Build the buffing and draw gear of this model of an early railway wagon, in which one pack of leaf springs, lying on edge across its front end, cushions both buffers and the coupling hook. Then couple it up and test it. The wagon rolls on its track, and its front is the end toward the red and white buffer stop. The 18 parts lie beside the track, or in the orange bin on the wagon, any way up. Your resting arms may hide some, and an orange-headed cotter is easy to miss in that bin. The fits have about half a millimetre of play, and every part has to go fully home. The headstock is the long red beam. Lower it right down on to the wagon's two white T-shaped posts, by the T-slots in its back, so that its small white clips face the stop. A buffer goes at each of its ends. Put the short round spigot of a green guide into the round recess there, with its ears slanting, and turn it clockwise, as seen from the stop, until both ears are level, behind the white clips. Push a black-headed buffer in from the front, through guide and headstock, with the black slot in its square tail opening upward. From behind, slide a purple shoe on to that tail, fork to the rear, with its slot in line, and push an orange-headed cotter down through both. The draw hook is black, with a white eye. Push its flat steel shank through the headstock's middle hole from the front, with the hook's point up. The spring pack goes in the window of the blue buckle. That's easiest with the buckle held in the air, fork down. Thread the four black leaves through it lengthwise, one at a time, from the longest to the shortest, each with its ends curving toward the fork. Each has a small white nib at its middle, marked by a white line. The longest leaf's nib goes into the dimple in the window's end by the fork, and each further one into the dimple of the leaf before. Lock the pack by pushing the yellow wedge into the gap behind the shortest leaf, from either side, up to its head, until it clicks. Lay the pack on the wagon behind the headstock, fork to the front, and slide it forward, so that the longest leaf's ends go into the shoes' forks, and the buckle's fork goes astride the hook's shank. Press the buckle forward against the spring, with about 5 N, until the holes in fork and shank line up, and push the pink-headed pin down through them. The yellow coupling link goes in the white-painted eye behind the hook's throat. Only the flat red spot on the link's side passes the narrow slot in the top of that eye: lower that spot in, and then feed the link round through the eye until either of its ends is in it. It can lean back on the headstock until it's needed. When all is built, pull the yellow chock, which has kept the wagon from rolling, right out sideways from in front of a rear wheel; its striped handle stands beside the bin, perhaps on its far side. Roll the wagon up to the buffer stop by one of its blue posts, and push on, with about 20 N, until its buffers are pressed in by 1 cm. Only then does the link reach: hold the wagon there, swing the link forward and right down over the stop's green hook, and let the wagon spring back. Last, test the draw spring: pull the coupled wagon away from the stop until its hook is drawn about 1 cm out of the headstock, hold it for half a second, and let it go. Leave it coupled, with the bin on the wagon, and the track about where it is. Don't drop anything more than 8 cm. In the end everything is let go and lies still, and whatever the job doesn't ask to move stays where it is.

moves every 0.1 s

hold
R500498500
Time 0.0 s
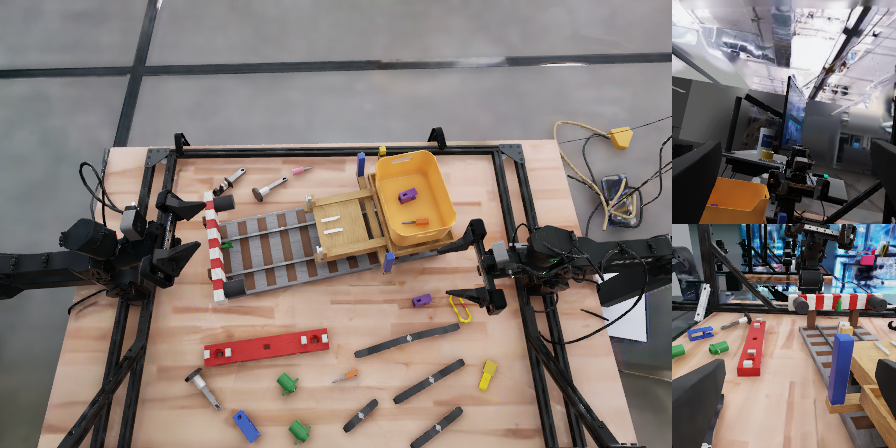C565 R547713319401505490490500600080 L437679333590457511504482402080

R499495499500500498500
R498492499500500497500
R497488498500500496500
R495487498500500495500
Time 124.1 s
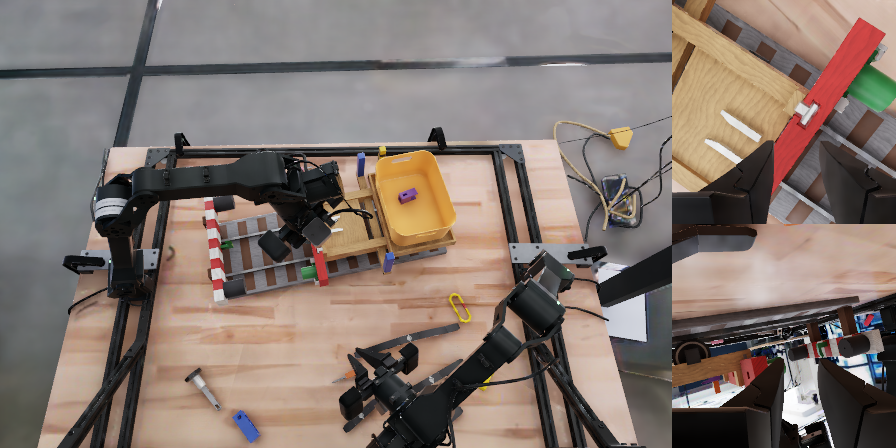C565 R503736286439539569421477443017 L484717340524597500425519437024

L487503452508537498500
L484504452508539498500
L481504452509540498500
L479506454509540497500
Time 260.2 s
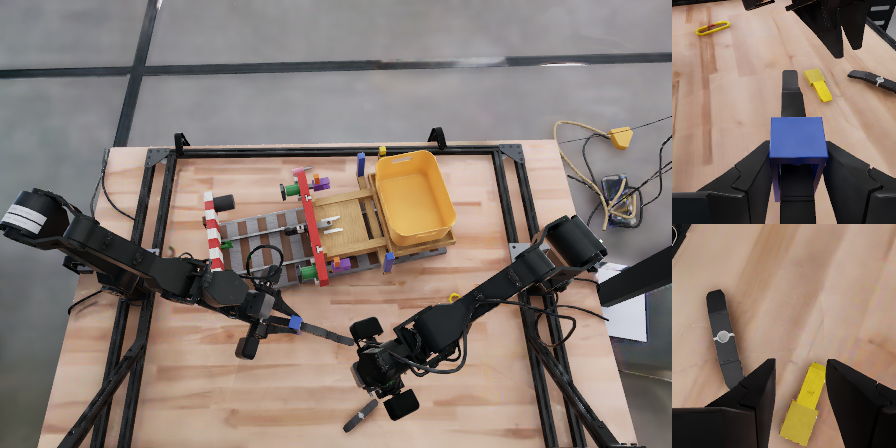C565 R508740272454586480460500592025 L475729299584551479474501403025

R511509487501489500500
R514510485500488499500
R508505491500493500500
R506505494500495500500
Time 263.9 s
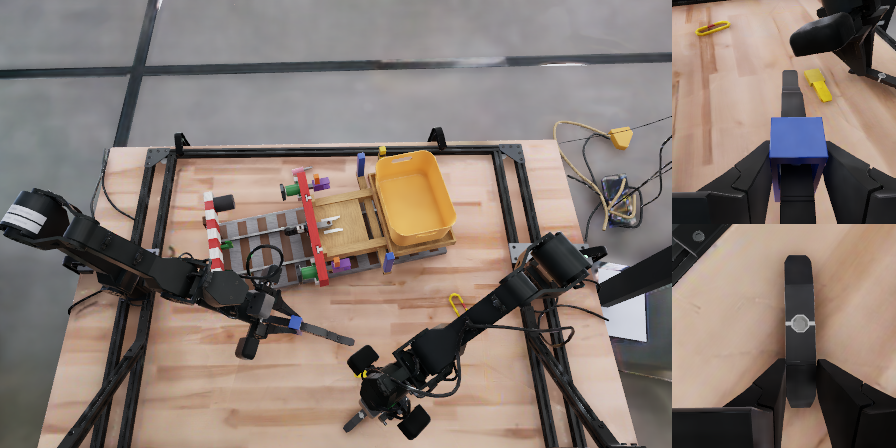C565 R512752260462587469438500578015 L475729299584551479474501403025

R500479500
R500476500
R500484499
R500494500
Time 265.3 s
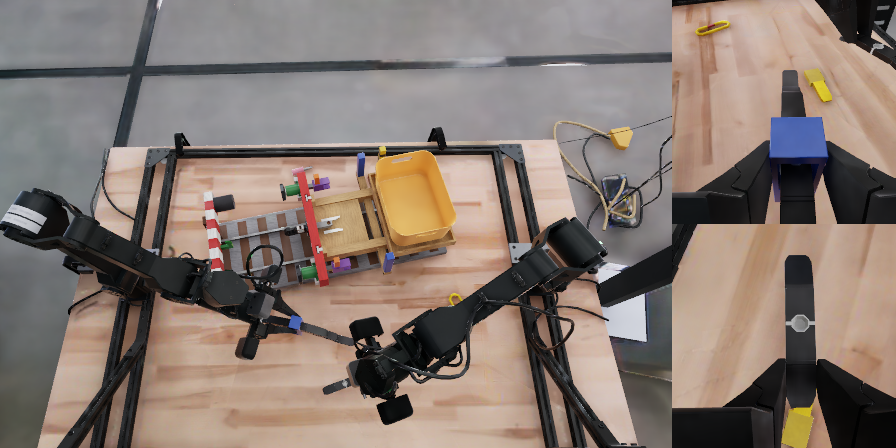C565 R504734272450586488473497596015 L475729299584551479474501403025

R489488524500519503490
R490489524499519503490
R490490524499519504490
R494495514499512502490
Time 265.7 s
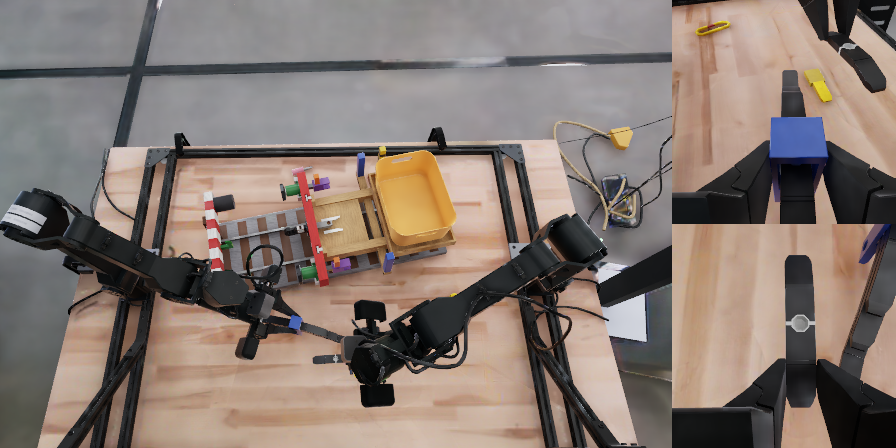C565 R500730282444583502499497600015 L475729299584551479474501403025

R495496512499510502490
R496496514500511503490
R496498515500512503490
R497499510500507502490
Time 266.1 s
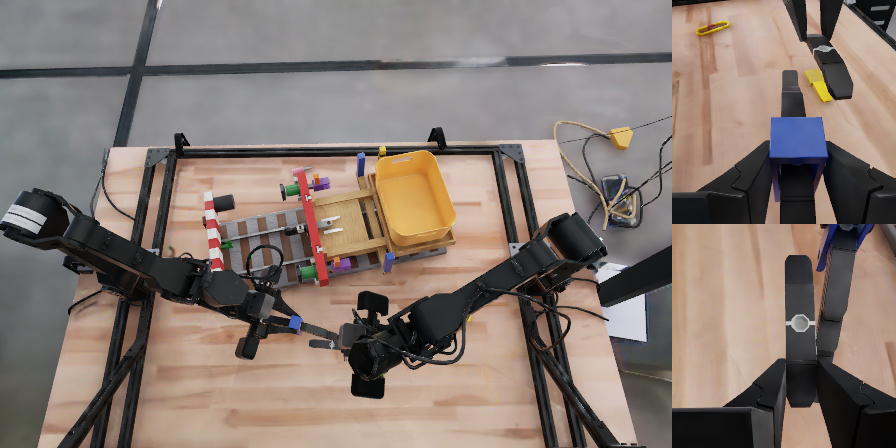C565 R498729286442581509513497599015 L475729299584551479474501403025

R498500507499505501490
R498501507499506502490
R497502508499506502490
R498501506500505502490
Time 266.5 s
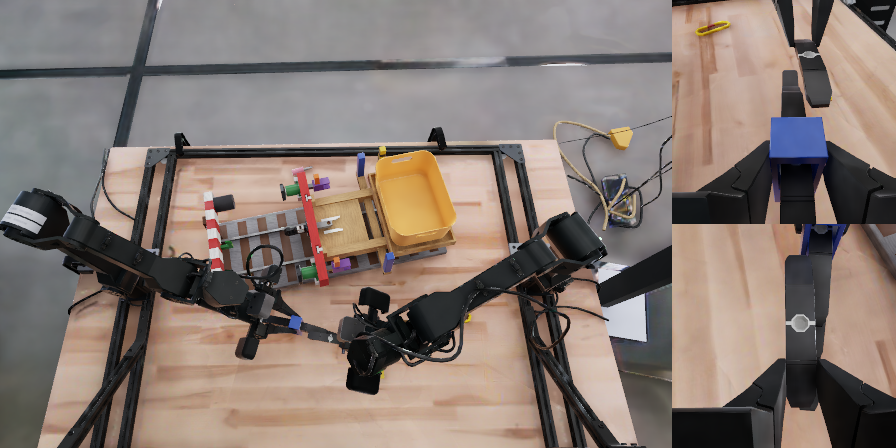C565 R497729289441580513520499598015 L475729299584551479474501403025

R498501505500504501490
R499502505500504501490
R499502505500504501490
R499501505500504501490
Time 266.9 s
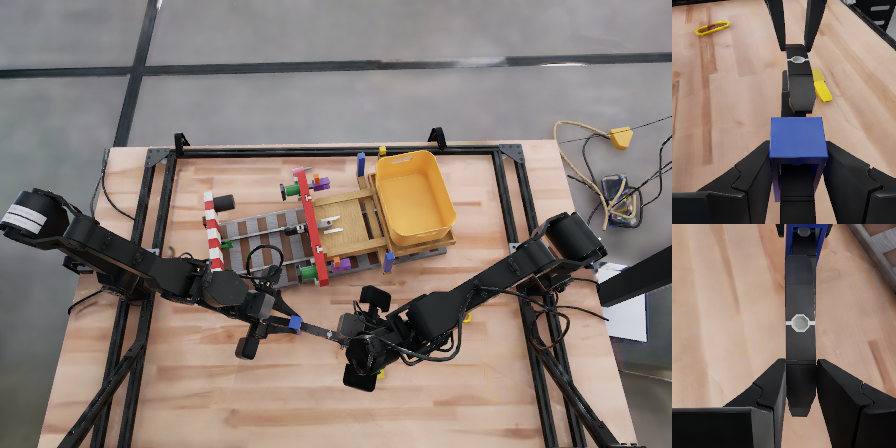C565 R497730291441579516525499597015 L475729299584551479474501403025

R499501504
hold
hold
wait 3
R496500501
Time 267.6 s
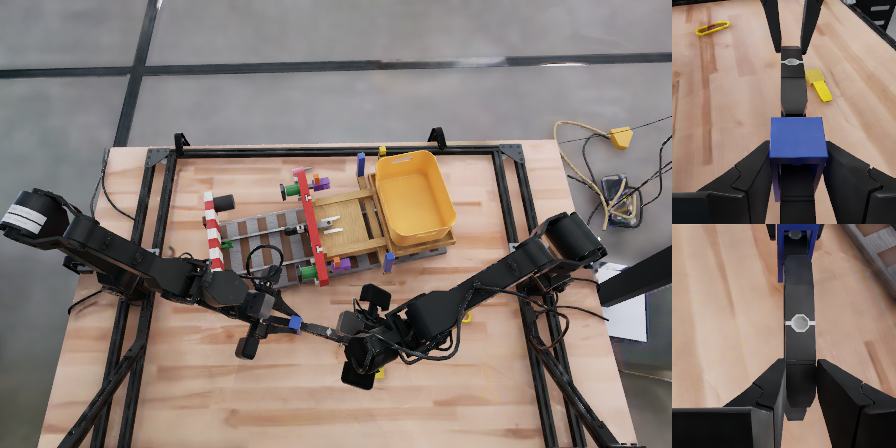C565 R496730292441579517527499596015 L475729299584551479474501403025

R491499503
R488499503
R488500503
R488500504
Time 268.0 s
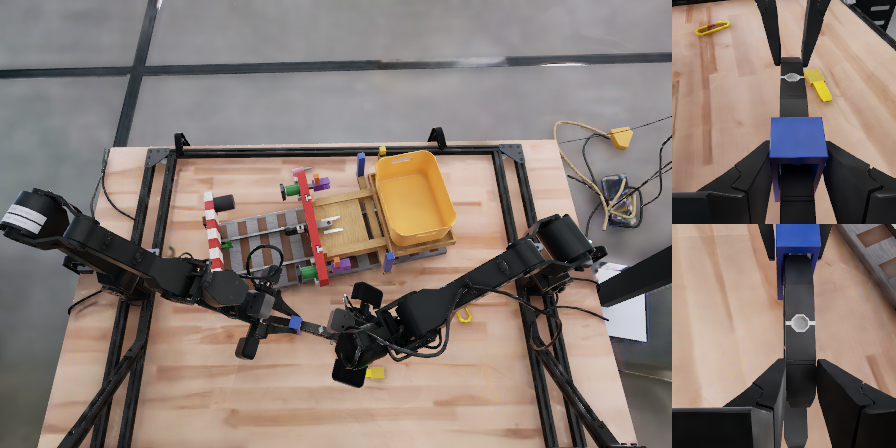C565 R492730293441579517527499596015 L475729299584551479474501403025

R488500503
R487498503499500499490
R488498503499500497490
R488497503498500494490
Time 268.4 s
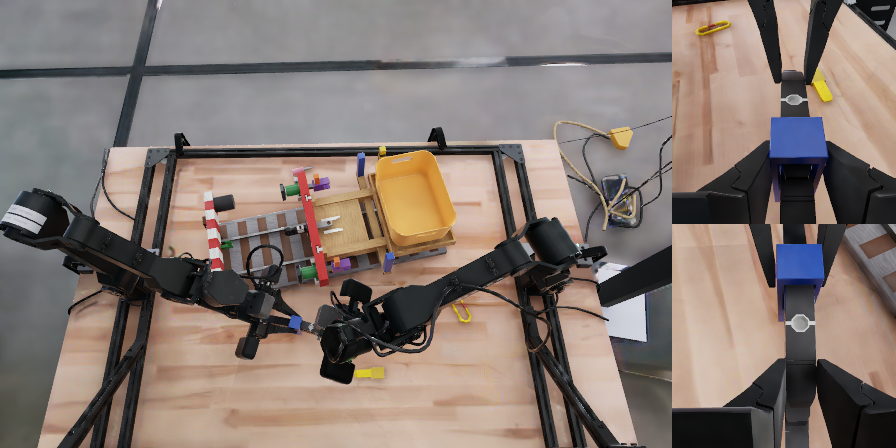C565 R487729294443581516527500596015 L475729299584551479475501403025

R489496503498499493490
R494497501499499496490
R494499501500500497490
R493499502499500496490
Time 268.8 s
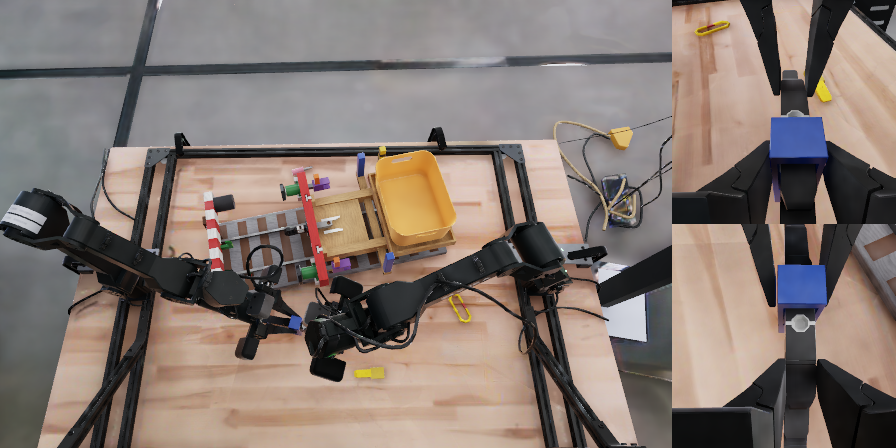C565 R484729295449585515526499597015 L475729299583551478474501403025

R492498502499500497490
R495498501
R496499501
R496499501
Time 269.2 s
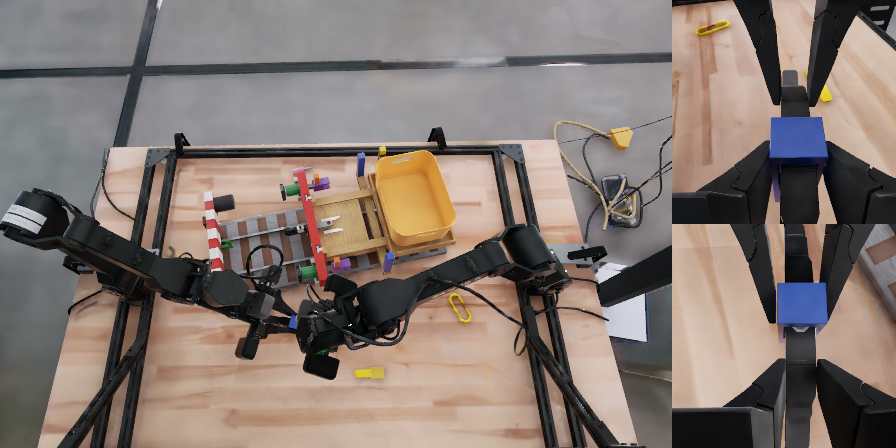C565 R482729296450586514526500596015 L475729299584551478474501403025

R495499502500500499490
R495500502
R495499501
R497500501
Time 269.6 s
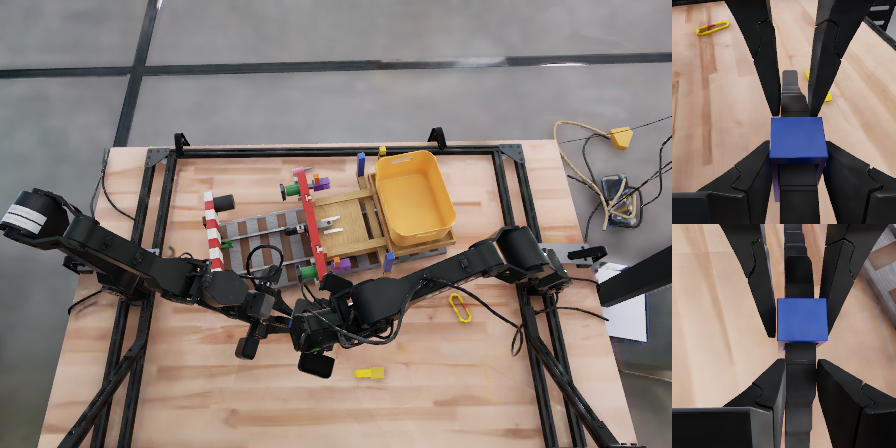C565 R480728296451586514527499596015 L475729299584551478474501403025

hold
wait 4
R500501499
R500503500
R500503500
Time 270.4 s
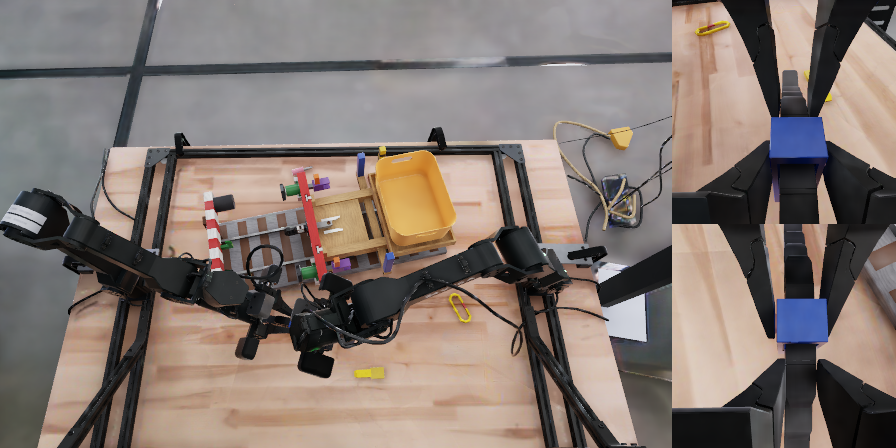C565 R480729296451586514526499596015 L475729299584551478474501403025

R500503500
hold
hold
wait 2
R501500500500500499514
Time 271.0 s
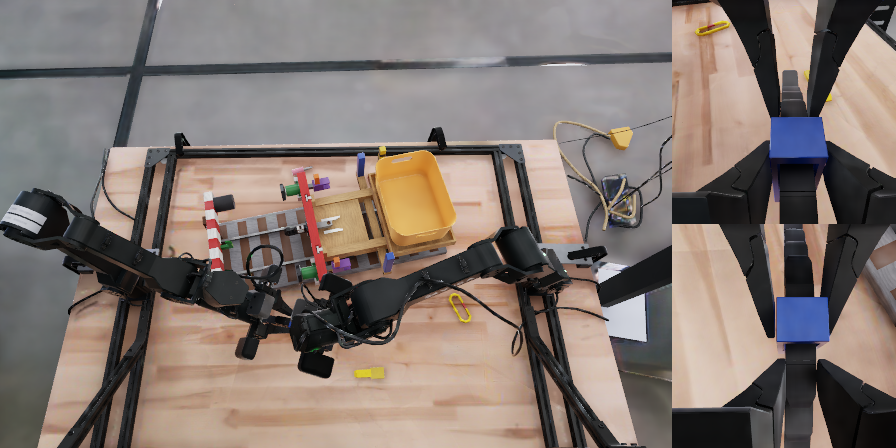C565 R480730296451586514526499596016 L475729299584551478474501403025

R500500500500500499511
R500499500499500500509
hold
hold
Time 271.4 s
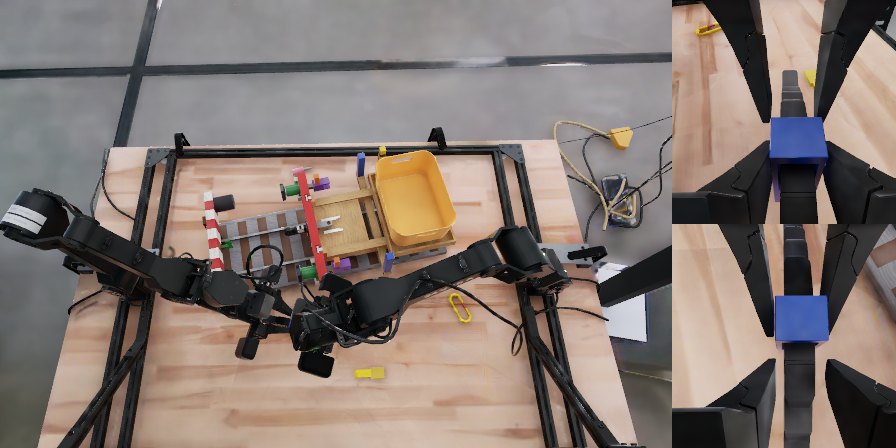C565 R480730296452586514526500596025 L475729299584551478474501403025

hold
R507487498
R515476495
R523486491500498502500
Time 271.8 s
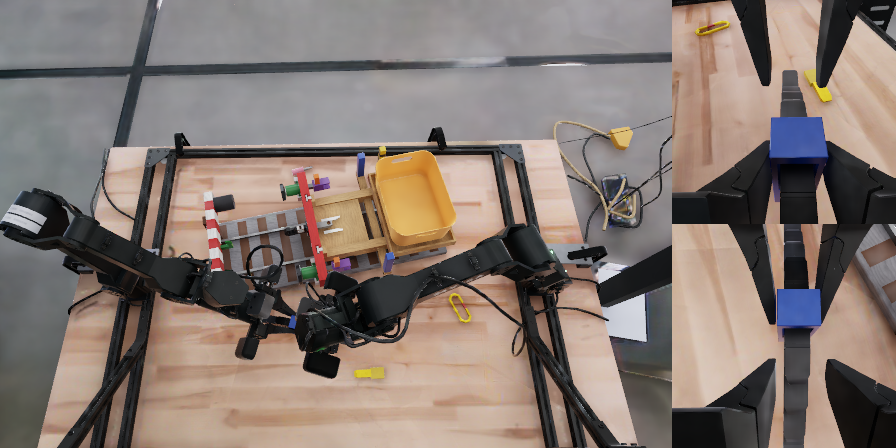C565 R484724295451586513526500597025 L475729299584551478474501403025

R527503489500496503500
R528516487501495504500
R527517487501494505500
R527519487500494505500
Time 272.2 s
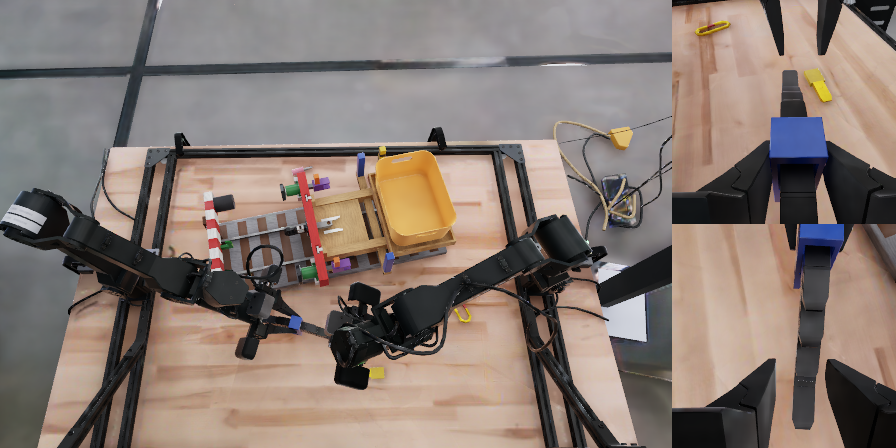C565 R495729290445583510519500598025 L475729299584551478474501403025

R527519487500494504500
R528519487500495504500
R527518487501495505500
R527518487500495505500
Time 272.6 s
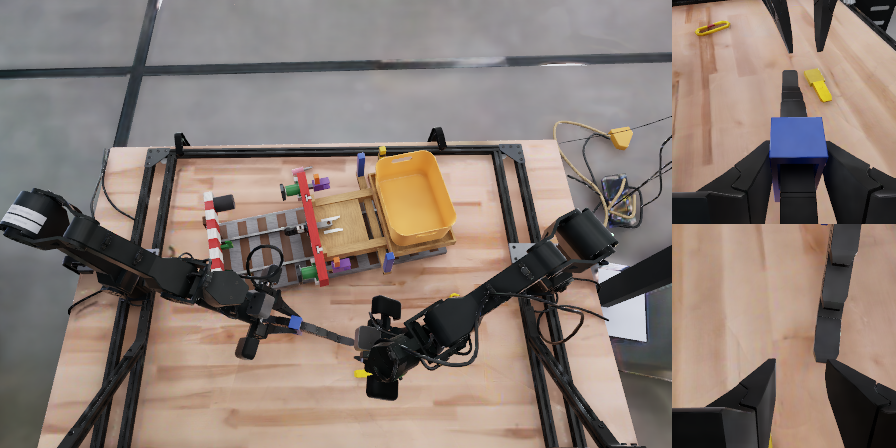C565 R506736285440579506511500599025 L475729299584551478474501403025

R527519488500494505500
R517512492500496503500
R514509493500497502500
R516510493500497502500
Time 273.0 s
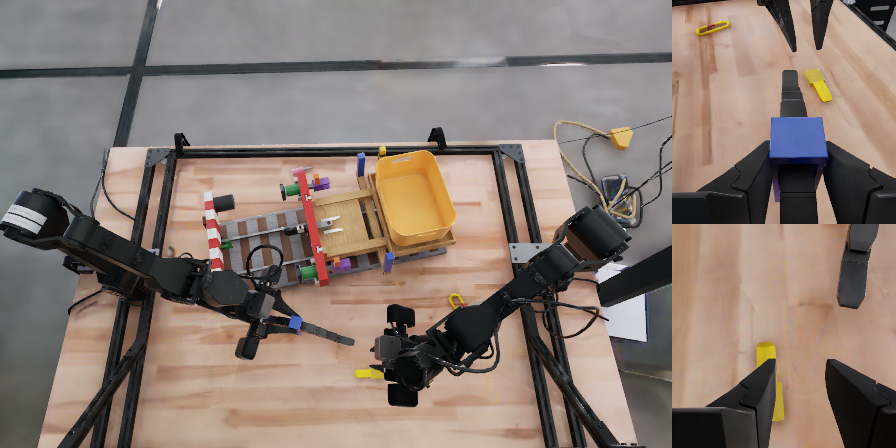C565 R514741281436577503505501600025 L475729299584551478474501403025

R518512491500497503500
R510507495
R507505497500499502500
R507505497
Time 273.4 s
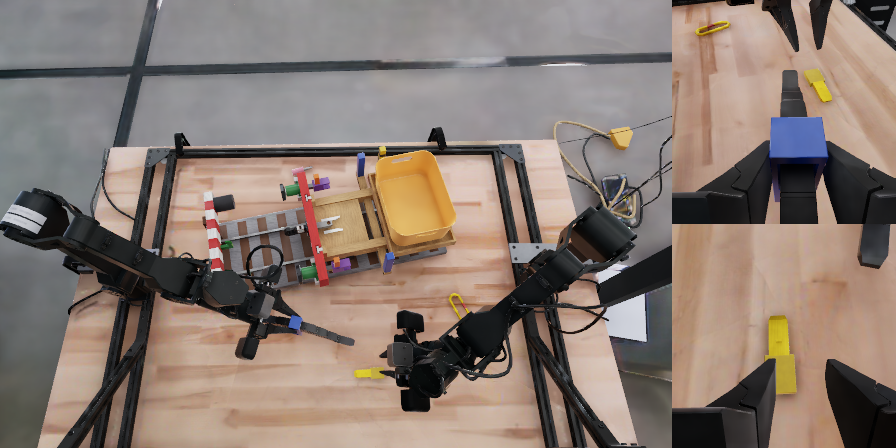C565 R518744279434575501502500600025 L475729299584551478474501403025

R509506496500498501500
R507505497
R505503498500499501500
R505503498
